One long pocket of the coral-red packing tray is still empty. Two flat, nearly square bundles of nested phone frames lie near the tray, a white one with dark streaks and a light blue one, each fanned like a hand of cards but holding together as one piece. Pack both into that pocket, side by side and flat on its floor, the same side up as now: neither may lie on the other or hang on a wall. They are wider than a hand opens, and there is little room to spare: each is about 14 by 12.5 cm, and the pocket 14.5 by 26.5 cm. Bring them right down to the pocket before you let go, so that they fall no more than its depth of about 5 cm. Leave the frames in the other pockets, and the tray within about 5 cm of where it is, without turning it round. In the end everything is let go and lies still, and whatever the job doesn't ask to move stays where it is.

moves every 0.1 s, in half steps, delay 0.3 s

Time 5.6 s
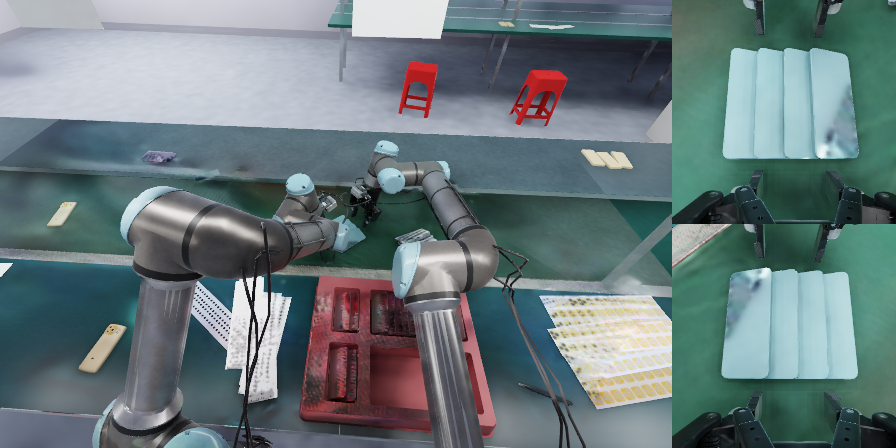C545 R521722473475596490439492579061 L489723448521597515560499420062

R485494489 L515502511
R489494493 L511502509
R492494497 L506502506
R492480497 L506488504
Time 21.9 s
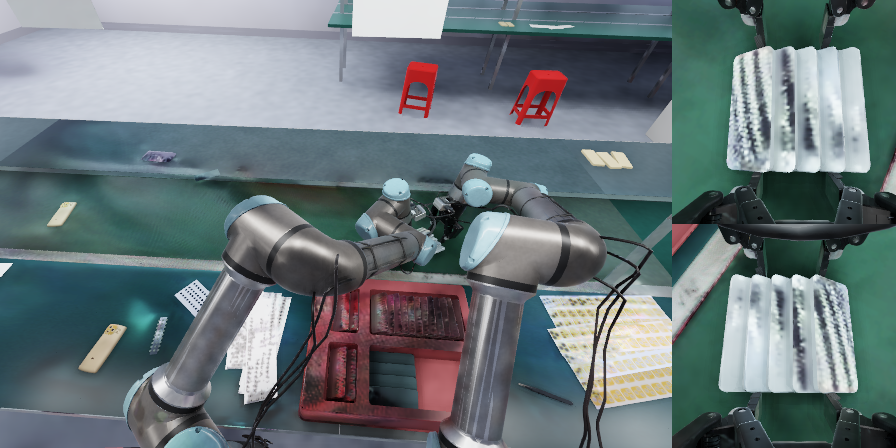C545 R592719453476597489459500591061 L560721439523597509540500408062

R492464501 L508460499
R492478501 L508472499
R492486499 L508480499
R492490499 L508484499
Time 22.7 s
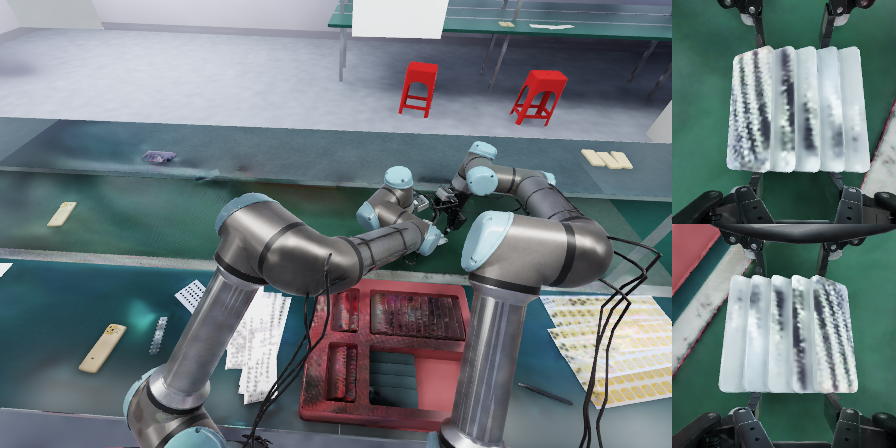C545 R592711453476597489459500591061 L560712439523597509540500408062

R492490497 L508484497
R490484495 L508480495
R491468479500502500500 L507462481
R489452463 L506448470
R489440429500508500500 L504434440502506498500
R487432401500510502500 L502426414502510498500
R486440361500516502500 L498434378502516498500
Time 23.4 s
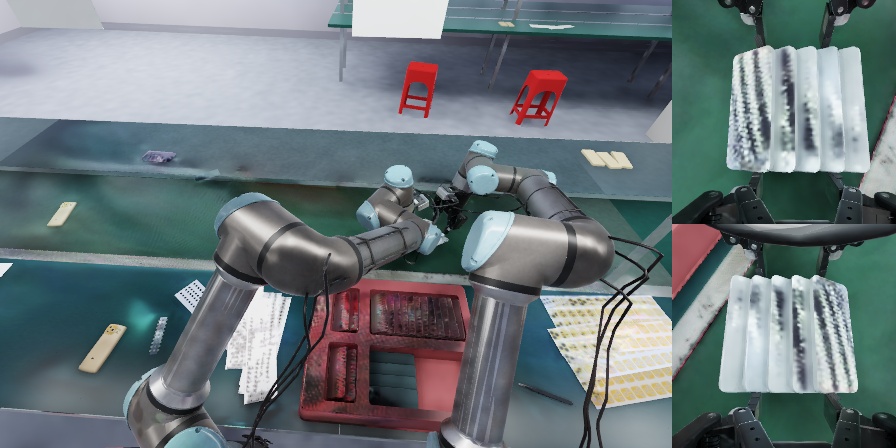C545 R592709452477597490460500592061 L560710438523597509540500408062

R484452327500518502500 L494444350502520498500
R484468297500522502500 L492460322502524498500
R482480273500524502500 L490474302502526498500
R481490259500526502500 L489482288502528496500
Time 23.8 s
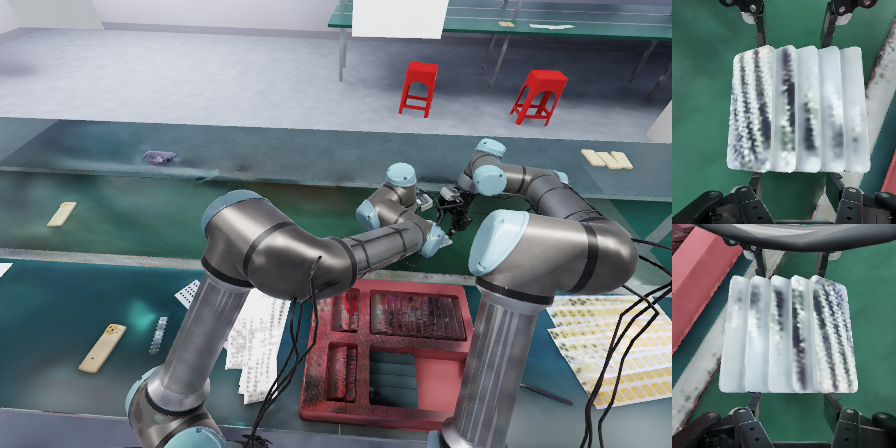C545 R592701440476597491464500593061 L559703427523597509536500407062

R481496249500528502500 L489488280502530496500
R480498245500528502500 L489490276502530496500
R480500243500530500500 L489492276500530496500
R480500243500530500500 L490492274500530498500
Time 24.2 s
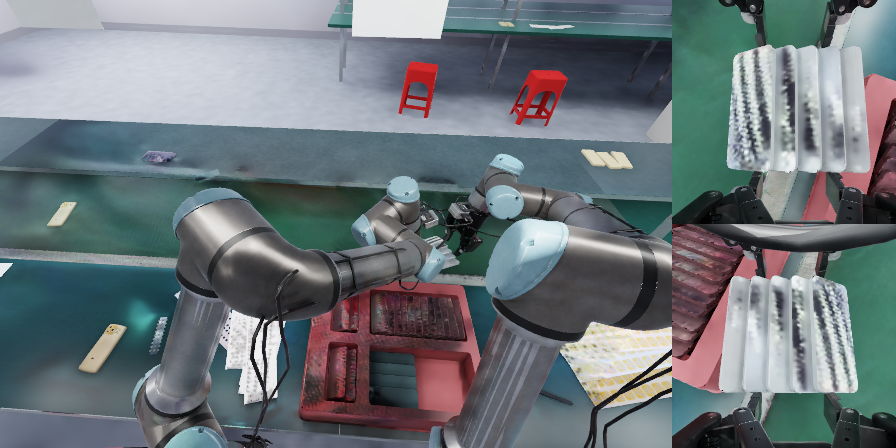C545 R591699417475597493473500596061 L557701407523597507528500404062

R480502243500530500500 L490492274500530498500
R478504243500528502500 L490494274500530498500
R478506243500528502500 L491494276500530498500
R479510253500528502500 L491498282500528498500
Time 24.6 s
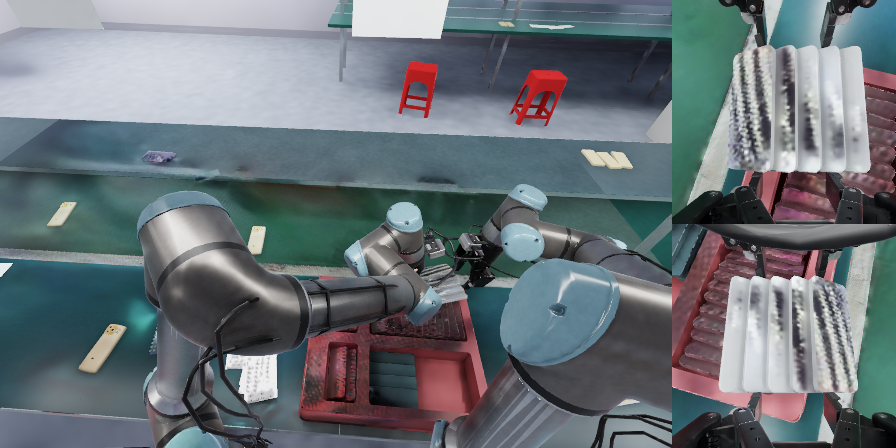C545 R590698382475597496486500599061 L555700377524597503514500401062

R478514261500526502500 L490502290500528496500
R479520287500524502500 L491506312502524496500
R479522309500522502500 L492510332502522496500
R482524349500516500500 L495512366502518498500
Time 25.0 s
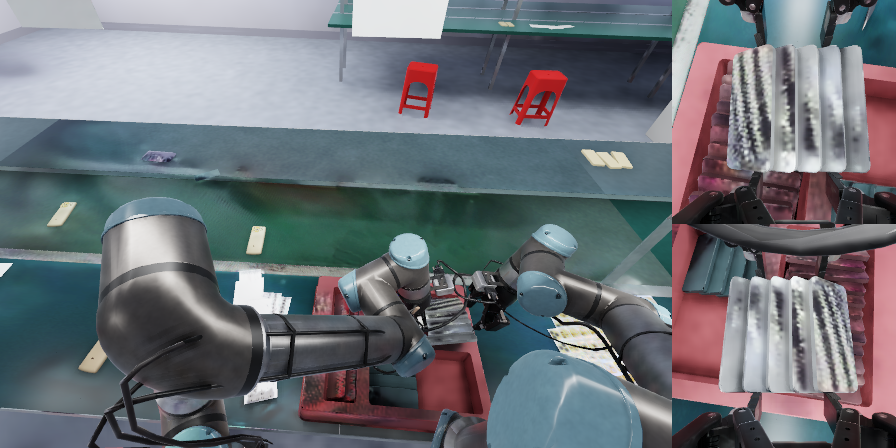C545 R589698352475597499498500600061 L553701351524597500503500400062

R484524383500514500500 L497512396500514498500
R487520421500508500500 L501508428500510498500
R488516449 L503504452500508498500
R492510470 L504500472
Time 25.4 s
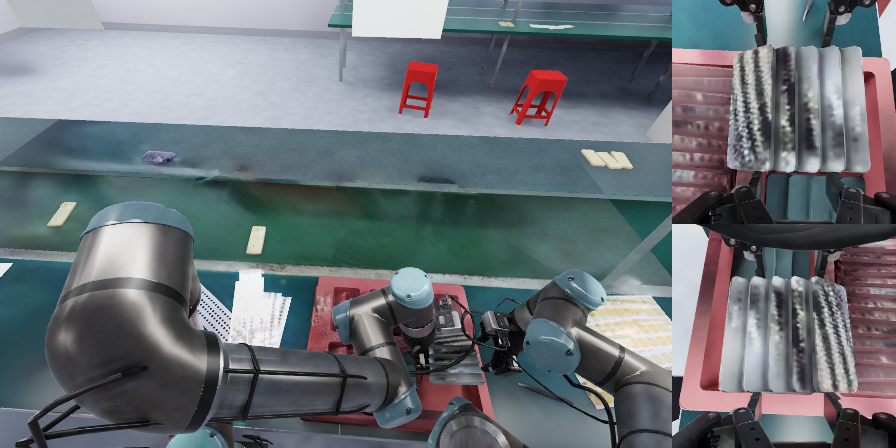C545 R587700330475597502506500600061 L552702332525597499494500400062

R493506484 L505496484
R493504490 L507494489
R494504494 L508494493
R494502496 L508494493
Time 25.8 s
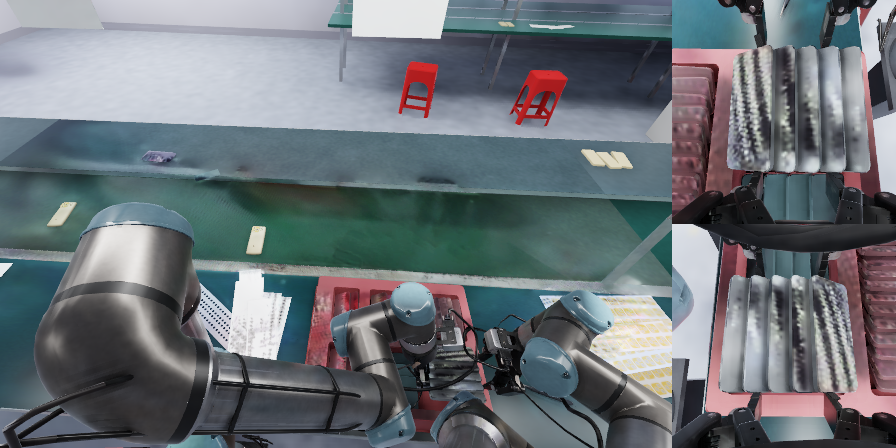C545 R587702324475597502508500600061 L551704327524597498492500400062

R494502498 L506494496
R494502498 L506494496
R494502498 L506492496
R492506499500500504500 L504494496
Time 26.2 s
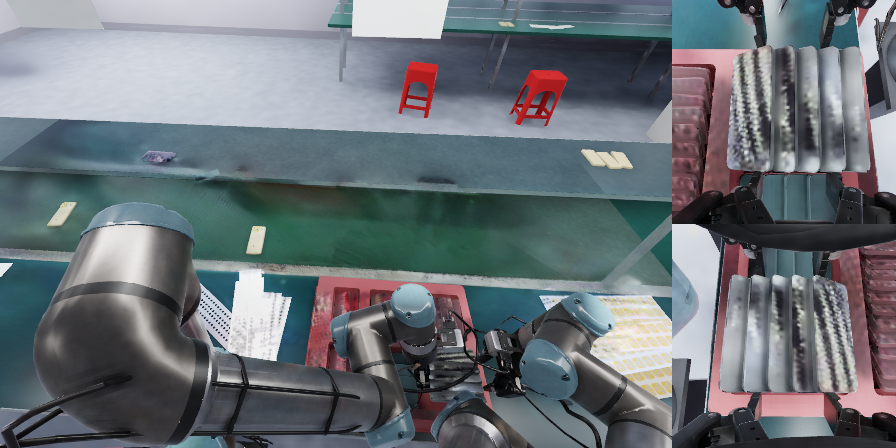C545 R587702324475597502508500600061 L551704326524597498491500400062

R492510497500502506500 L502496494500500500500
R492524497500502506500 L502508494
R492534497500502506500 L502520494
R492544499 L502532496
R494548498 L504540496
R494542498 L504536496
R494534498 L504528496
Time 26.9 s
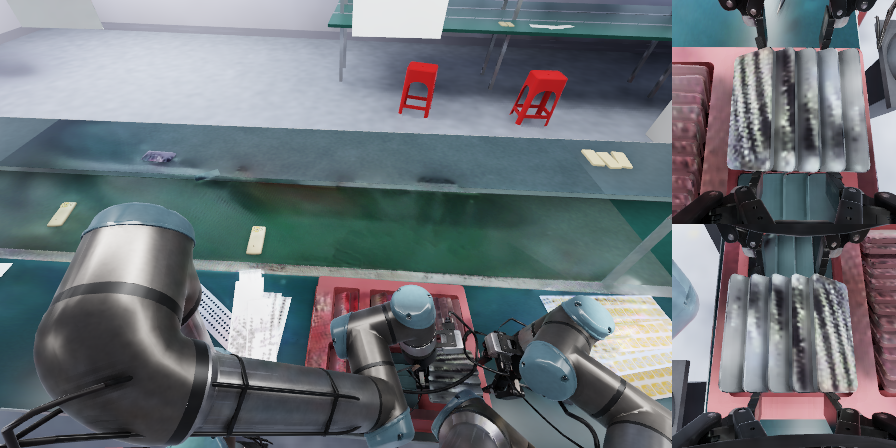C545 R586704323474596502509500600061 L551705326524597498491500400062

R494522500 L504518498
R494514500 L504510498
R494508500 L504504498
R494504500 L504500498
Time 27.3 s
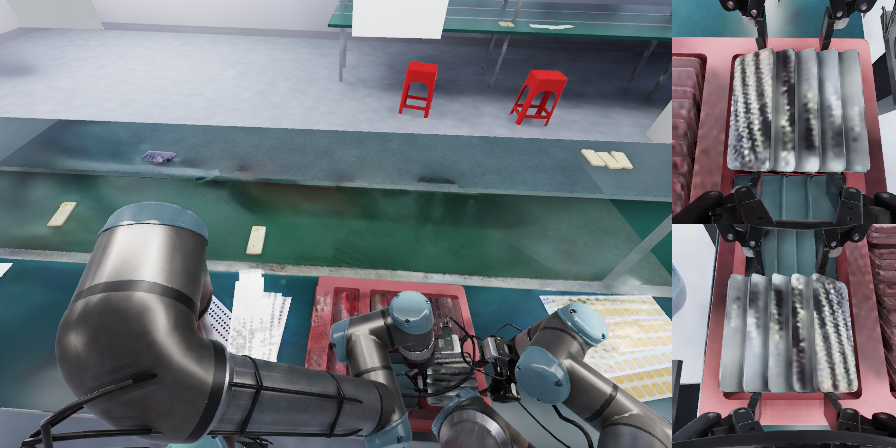C545 R586709323473596502509500600061 L551709326524597498492500400062

R494502500 L504498498
R494502500 L504498498
R494502500 L504498498
R494502500 L504498498
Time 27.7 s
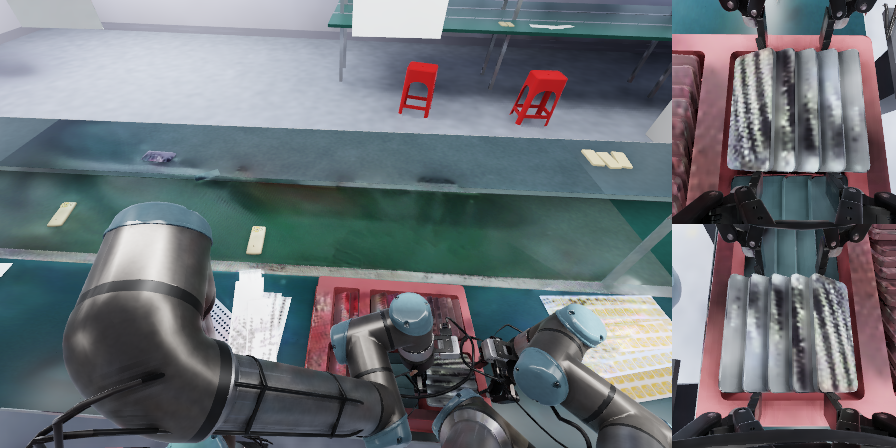C545 R586710323473596502509500600061 L551711326524597498492500400062

R500502500 L498498498
R506502500 L494496498
R508500499 L490496499
R512498497 L488492499
R514476497 L484472499
R516454499 L484452499
R520422499 L480420499
R522396498 L478394500
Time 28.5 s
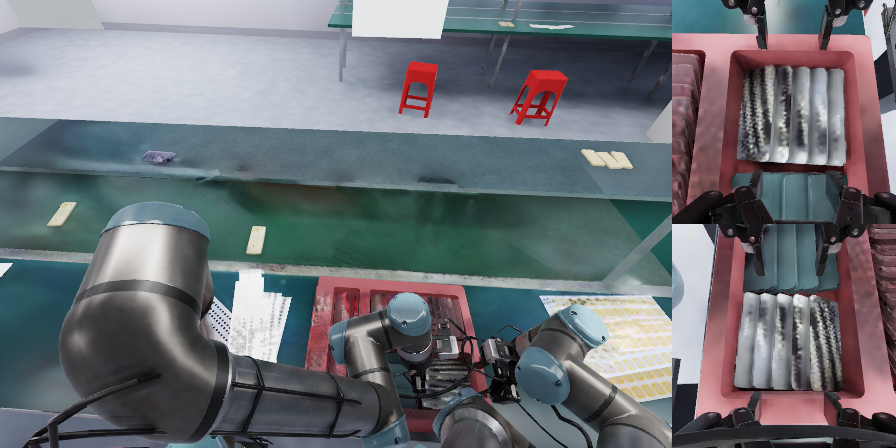C545 R587710323472596502509500600061 L550710326524597498491500400062

R524382498 L476378502
R526376498 L474372502
R526396498 L474394502
R526420496 L472416500
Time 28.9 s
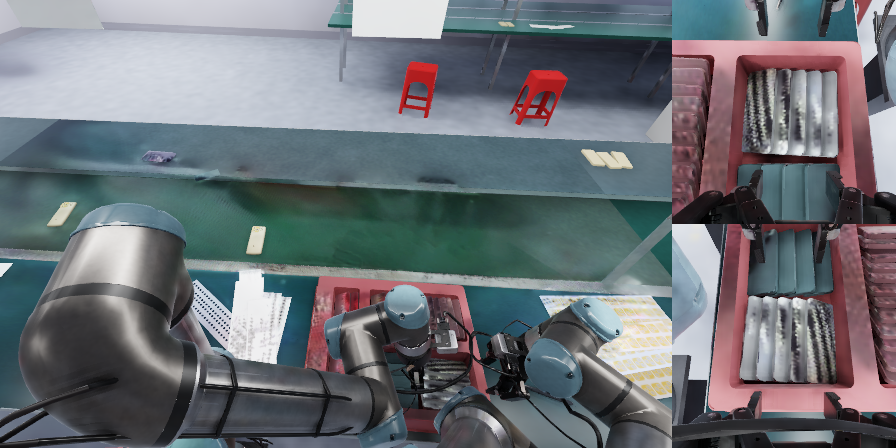C545 R589702323472596502509500600061 L548702326524597498491500400062

R520448497 L480446499
R514470499 L486468499
R508484499 L492482499
R504492500 L496490500
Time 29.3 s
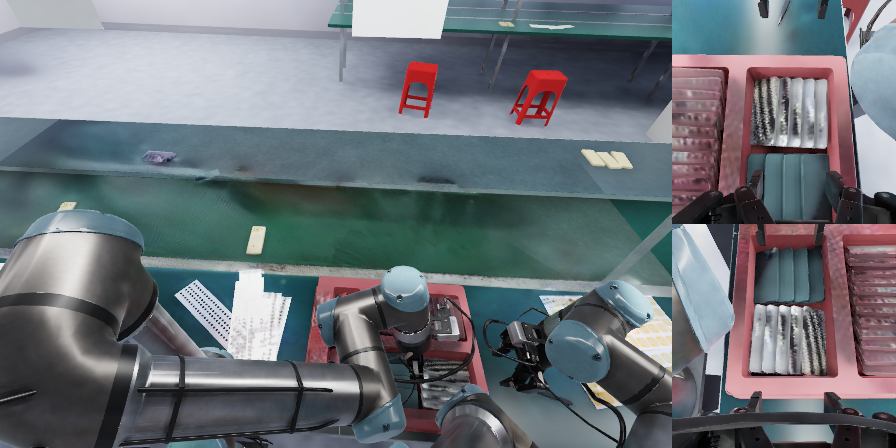C545 R592690323472596502509500600061 L545690326524597498491500400062

R502496500 L498494500
L500496500
hold
hold
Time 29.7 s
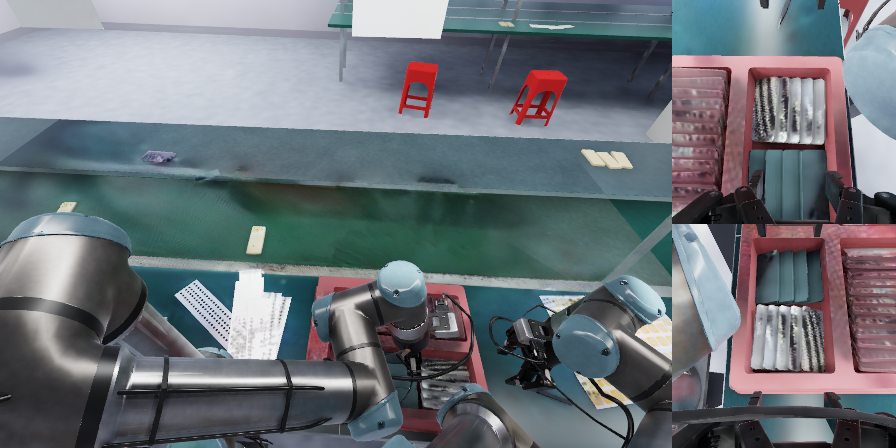C545 R594687322472596502509500600061 L543687326524597498491500400062

hold
hold
hold
hold
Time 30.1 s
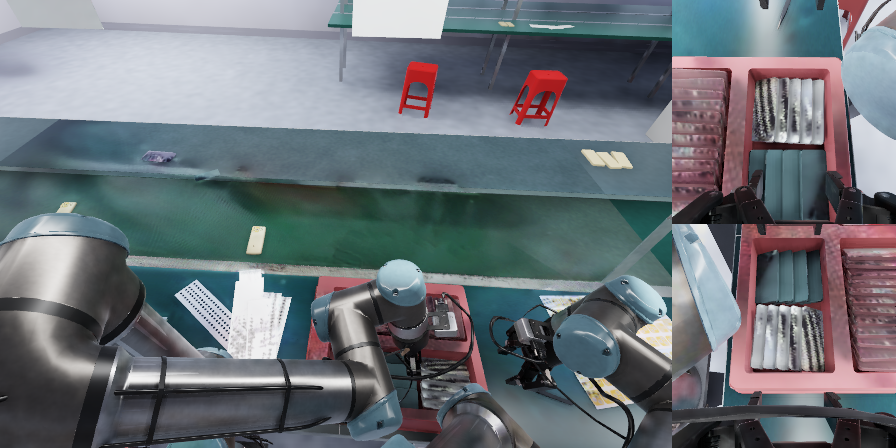C545 R594687322472596502509500600061 L543686326524597498491500400062

hold
hold
hold
hold
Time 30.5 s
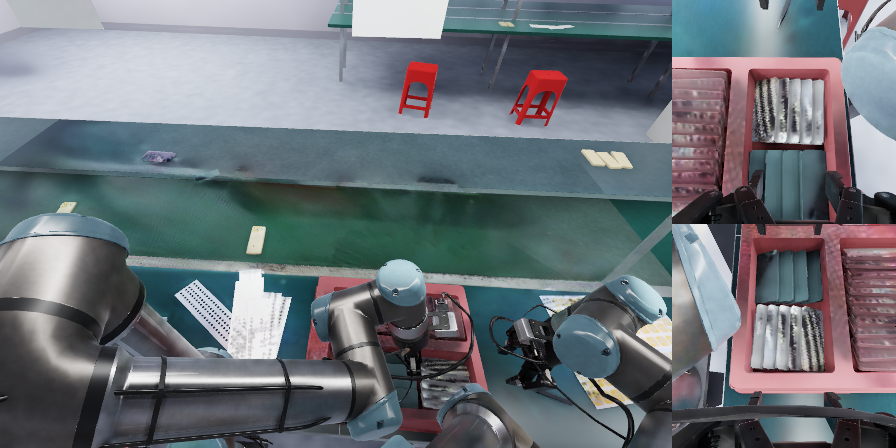C545 R594687322472596503509500600061 L543686326524597498491500400062

hold
hold
hold
hold
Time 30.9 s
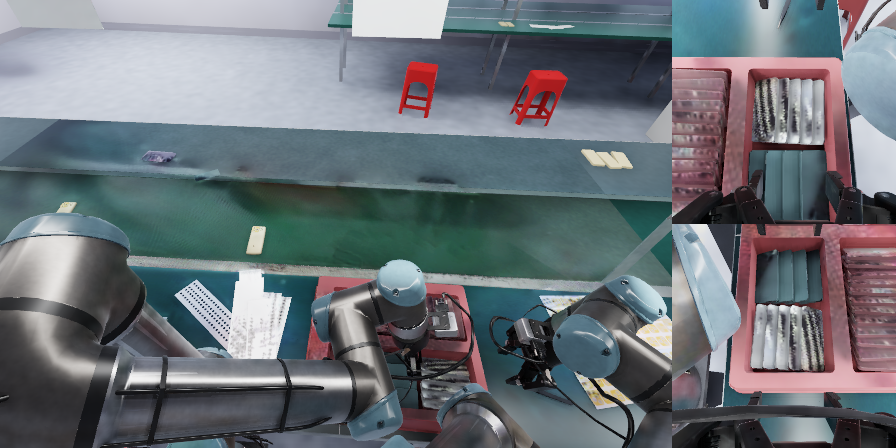C545 R594687322472596503509500600061 L544686326524597498491500400062

done
